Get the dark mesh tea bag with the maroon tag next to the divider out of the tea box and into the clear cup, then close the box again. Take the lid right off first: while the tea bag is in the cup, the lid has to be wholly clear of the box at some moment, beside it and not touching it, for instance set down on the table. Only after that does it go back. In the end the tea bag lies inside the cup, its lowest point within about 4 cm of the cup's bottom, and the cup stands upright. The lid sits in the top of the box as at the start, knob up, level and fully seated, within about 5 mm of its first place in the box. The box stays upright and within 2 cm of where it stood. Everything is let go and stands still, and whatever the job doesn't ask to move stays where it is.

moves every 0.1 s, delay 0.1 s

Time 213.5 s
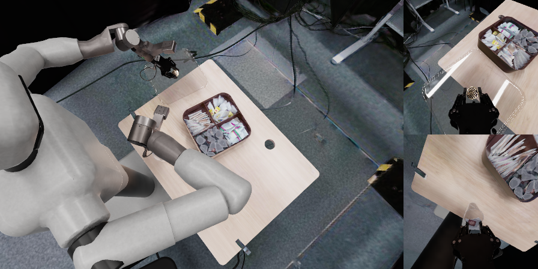C573 R458727301500600500596500471028e517636255 L473732396564576489483500402033e357664371

R500516497
R500511498
R499510499
R499509501
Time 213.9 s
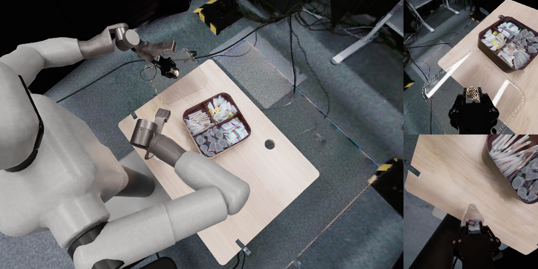C573 R459732300501600500596499471028e517638255 L473732396564576489483500402033e357664371

R499508500e499499503
R499507500e499498503
R501507501
R500508502
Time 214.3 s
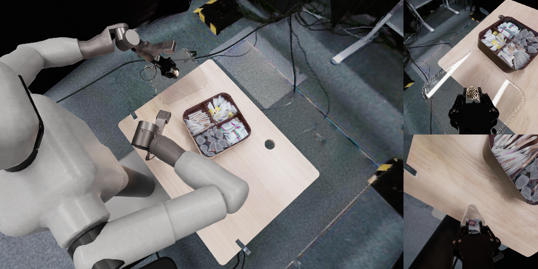C573 R459735300500600499596499471028e516639255 L473732396564576489483500402033e357664371

R499505501
R498502500501501501514
R499500501501501501510
R499500500500500501508
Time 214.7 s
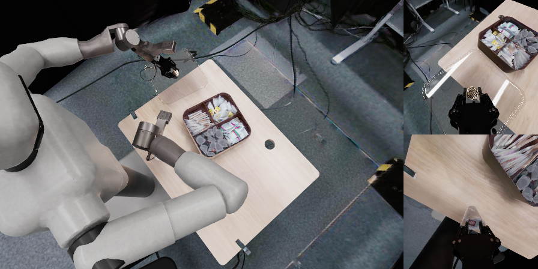C573 R459737300500600500595500470033e516639255 L473732396564576489483500402033e357664371

hold
hold
hold
hold
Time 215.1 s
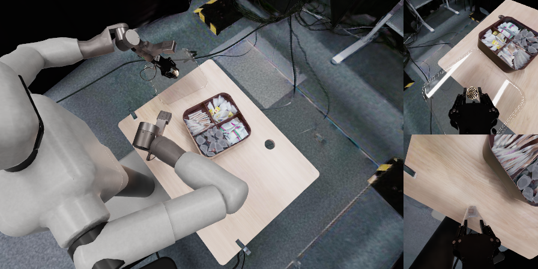C573 R459737300500600500596500470037e516639255 L473732396564576489483500402033e357664371

hold
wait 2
R500488500 L508494490
R500476500501500499500 L516488480
R503470501503500499500 L523486471
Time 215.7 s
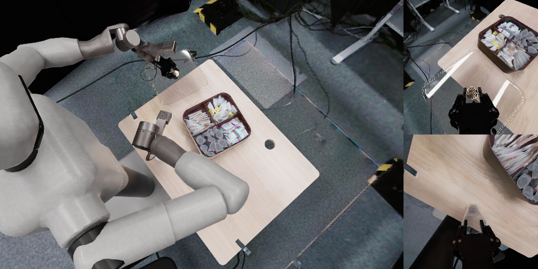C573 R458734300499600500595501470037e517638255 L474731394563577489483500401033e358664371

R505471499 L525487470
R507472498502500498500 L525489470
R505482499 L516493482
R512490493502500499500 L516496481
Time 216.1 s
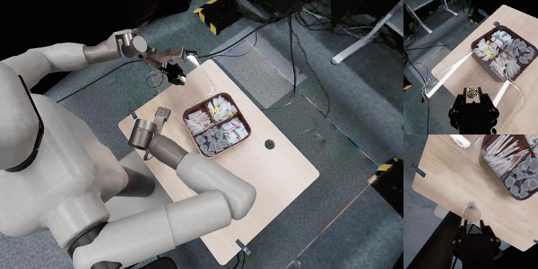C573 R460723299500600502596500470037e520632251 L483726383563577489483499401033e363668369

R522492485e511481474 L520499477
R526491481502500499500e511477467 L526497467
R517494488 L516497480
R517496486501500499532 L516498480
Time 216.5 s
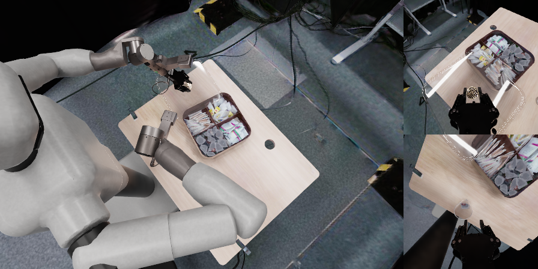C573 R467720294501600505595500470037e523626242 L490726374563577489483499401033e368672367

R522497482502500500532 L520500477
R528497479502501500521 L526499467
R517498486501501500505 L516498480
R517498487 L516498481
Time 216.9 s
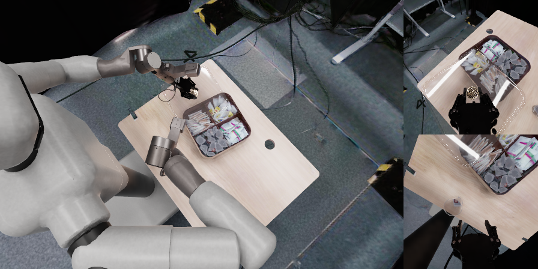C573 R476719288502600507596501470069e525622229 L497726365563576488483500402033e375676363

R521497483501500499500e498490466 L520499478
R528497479 L525498468
R516498486 L516499480
R517498487502501500500 L516499481
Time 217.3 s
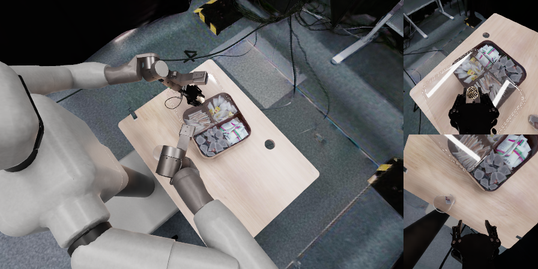C573 R485718282503600508595500470069e524619216 L504726357564576488483499402033e382679359

R521497483 L520500477
R527497478501501499500 L525499468
R517498487 L516499480
R516498487501501500500 L514502483
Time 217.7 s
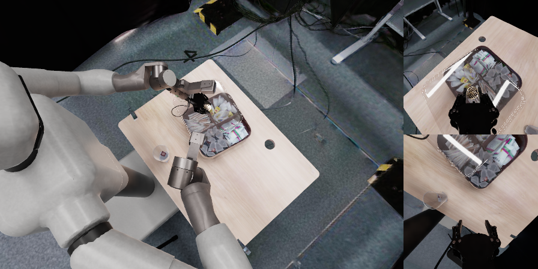C573 R493717276503599511596500471069e520618202 L511726348564576488483499402033e389681355

R519497485502500500500 L515505483
R521498484 L516505478e516501493
R516498487 L513504483e513499496
R511499492501501499500 L509502490
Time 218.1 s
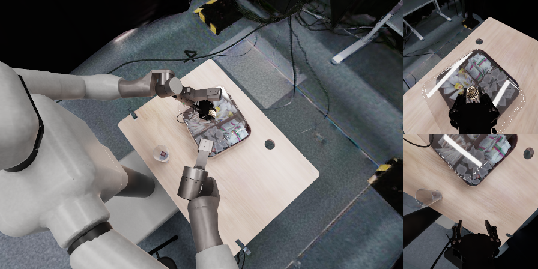C573 R500716270503599512596501471069e515618191 L517728342563576489483500401033e394682351

R509499494e491504487 L507503491
R507499493 L507505493
R507499495 L506505492
R507500496 L506504494
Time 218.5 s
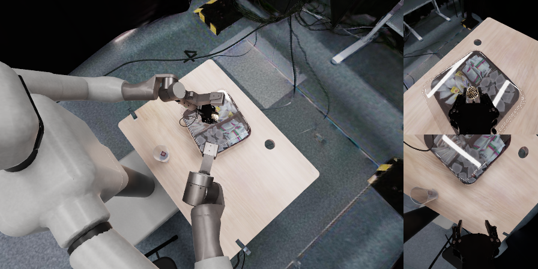C573 R504716267504599513596500470069e511619186 L519730338563576488483499401033e397682350

R507499497 L506504494
R507499496501500499500 L505504495
R507499496 L505503495
R504499497 L504502495
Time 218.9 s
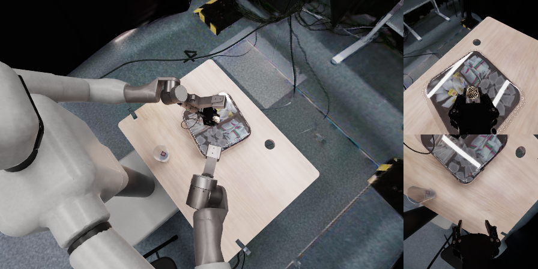C573 R506716266504599514596500471069e510620184 L520732337563577488483499401033e398683348

R502499499 L503500497
L502500498e502497504
L502499499e501497505
hold
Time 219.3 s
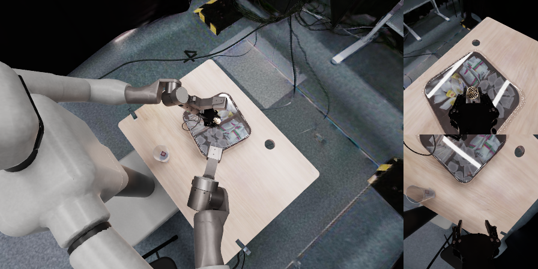C573 R507715265504599514595500470069e509620182 L521732335564576488483499402033e399682348

hold
hold
hold
L500503501
L500506501
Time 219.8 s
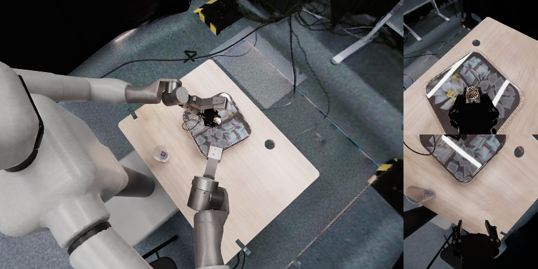C573 R507715265504599514596500470069e509620182 L522732336564576488483500402033e399682349

L500506500
L500506500
L500507500
L500506499
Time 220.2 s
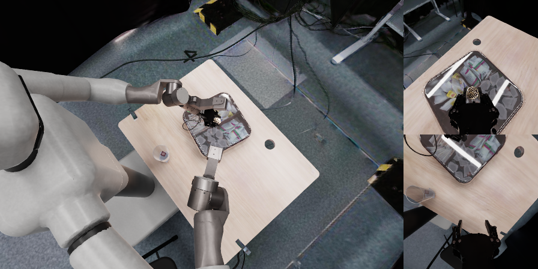C573 R507715265504599514596500470069e509620182 L522734336564576489483500401033e399682349

L500506498
L500507498
L500505497
L500502497
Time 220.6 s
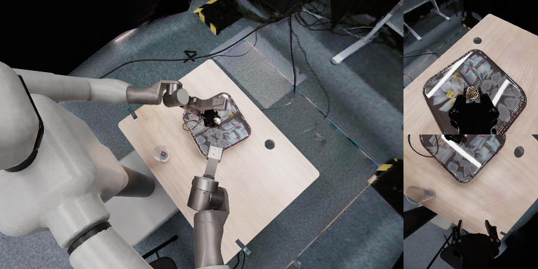C573 R507715265504599514596500470069e509620182 L522737337564576489483500401033e399682349

L500500497e500498503
L500500497e500498504
hold
hold
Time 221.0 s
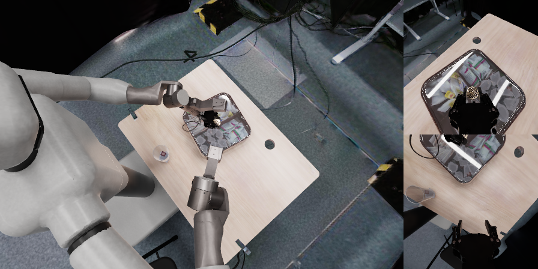C573 R507715265504599514596500470069e509620182 L522737336563576489483500402033e399682350

hold
L500500500500500500517
L500500500500500500517
L500500500500500500515
hold
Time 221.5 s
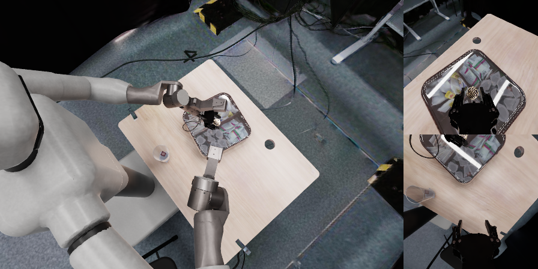C573 R507715265504599514596500470069e509620182 L522737336564576489483500402047e399682350

hold
hold
hold
L493489501500500500522
L487478502500500500522
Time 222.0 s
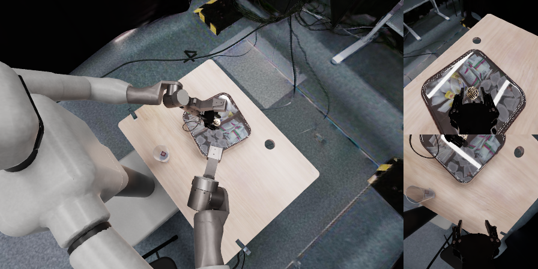C573 R507715265504599514596500470069e509620182 L521736336563576489483500402052e399682350

L485465505500500499514
L485457507
L489459507
L493465506
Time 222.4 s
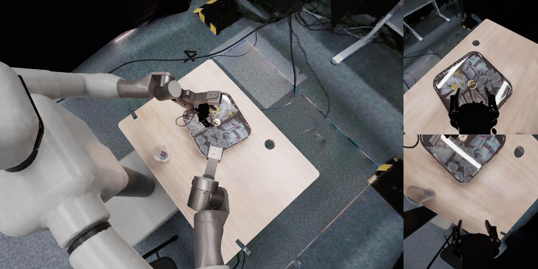C573 R507715265504599514596500470069e509620182 L515723338563577488482500402070e394681353

L497480504
L500492503
hold
hold
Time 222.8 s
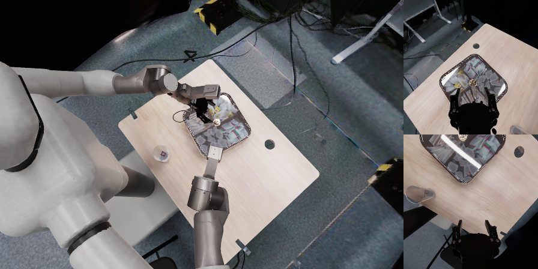C573 R507715265504599514596500470069e509620182 L514716339564576489482500402070e393680355

hold
hold
hold
hold
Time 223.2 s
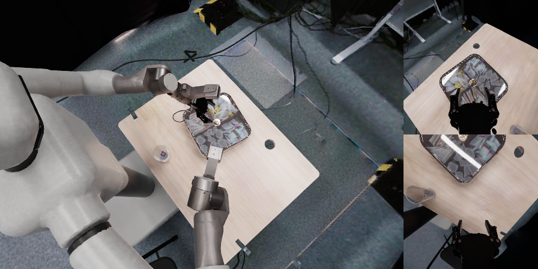C573 R507715265504599514596500470069e509620182 L514716339564576489483500402070e393680355

hold
hold
hold
hold
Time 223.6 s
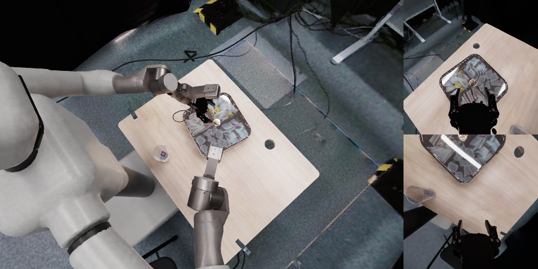C573 R507715265504599514596500470069e509620182 L514716339564576489483500402070e393680355

hold
hold
hold
hold
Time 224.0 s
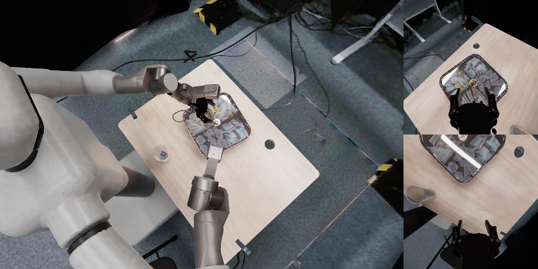C573 R507715265504599514596500470069e509620182 L514716339564576489483500402070e393680355

done
